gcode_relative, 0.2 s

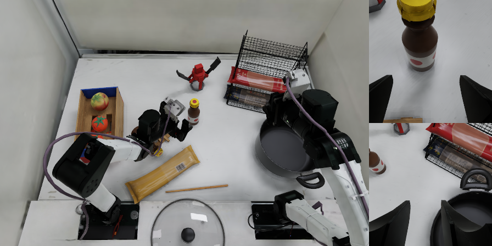R 269 -226 305, 87 25 -42, 27 -96 0, 36. L 338 46 94, 65 -70 -28, -73 -69 3, 80. Camera -155 46 951, 49 -1 -87, 0 -100 1

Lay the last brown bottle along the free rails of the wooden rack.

T1 G91 G1 X0.0 Y0.0 Z0.0 A0.0 B0.0 C0.0 S36.1
T2 G91 G1 X10.8 Y-10.7 Z-6.3 A0.0 B0.0 C0.0 S80.4
